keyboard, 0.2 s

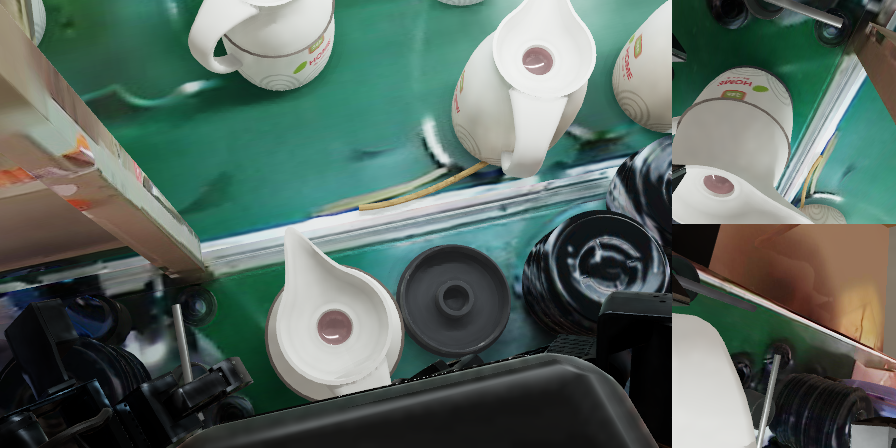R 57 780 -30, -75 61 -26, -40 -10 91, 43. L -116 697 6, 46 83 30, 70 -55 46, 69. Camera 938, 0 97 24, 100 0 0

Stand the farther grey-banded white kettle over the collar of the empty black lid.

-
